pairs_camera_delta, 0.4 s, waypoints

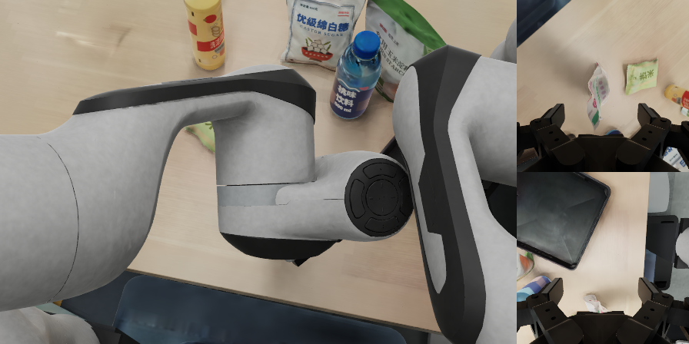R 253 -15 784, -2 37 93, -23 90 -37, 85. L 55 27 884, -16 1 99, -59 -80 -8, 85. Camera 1031, 0 -36 -93

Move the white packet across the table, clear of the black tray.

L: position x=+4 y=+3 z=+5 rotation rx=-0.4 ry=+0.0 rz=+1.6
